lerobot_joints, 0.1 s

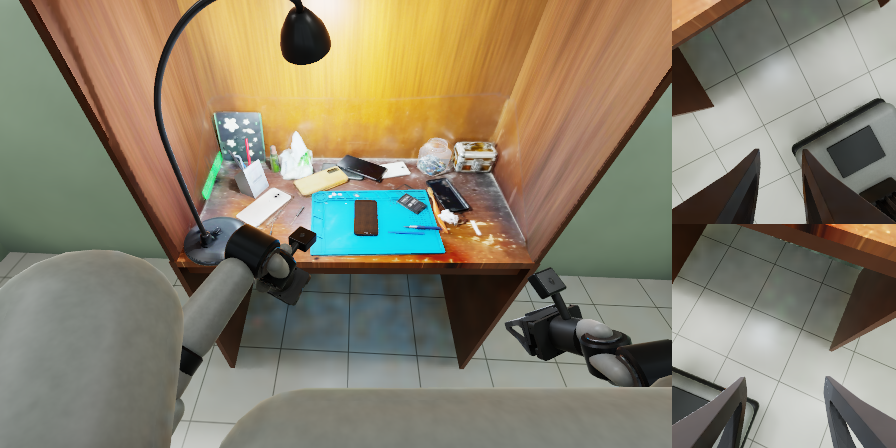R joints 47 43 31 -140 19 46 -30, 376 -305 104, 60 24 -76, 37 -93 0, 49. L joints 4 32 -19 -124 12 79 -12, 454 148 100, 30 -18 -94, -51 -86 0, 26. Torso joints 707. Base. Camera 64 60 705, 70 0 -72, 0 -100 0
{"right_j1.pos": 46.6, "right_j2.pos": 42.7, "right_j3.pos": 31.1, "right_j4.pos": -140.1, "right_j5.pos": 19.2, "right_j6.pos": 45.8, "right_j7.pos": -29.8, "right_grip.pos": 54, "left_j1.pos": 4.2, "left_j2.pos": 32.2, "left_j3.pos": -18.6, "left_j4.pos": -124.2, "left_j5.pos": 11.9, "left_j6.pos": 78.8, "left_j7.pos": -12.0, "left_grip.pos": 29, "t1.pos": 707.1, "forward.pos": 0.0, "left.pos": 0.0, "turn_left.pos": 0.0}

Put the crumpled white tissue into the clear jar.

{"right_j1.pos": 46.6, "right_j2.pos": 42.7, "right_j3.pos": 31.1, "right_j4.pos": -140.1, "right_j5.pos": 19.1, "right_j6.pos": 45.8, "right_j7.pos": -29.8, "right_grip.pos": 54, "left_j1.pos": 4.2, "left_j2.pos": 32.2, "left_j3.pos": -18.6, "left_j4.pos": -124.2, "left_j5.pos": 11.9, "left_j6.pos": 78.8, "left_j7.pos": -12.0, "left_grip.pos": 29, "t1.pos": 707.1, "forward.pos": 9.7, "left.pos": -1.7, "turn_left.pos": 0.2}
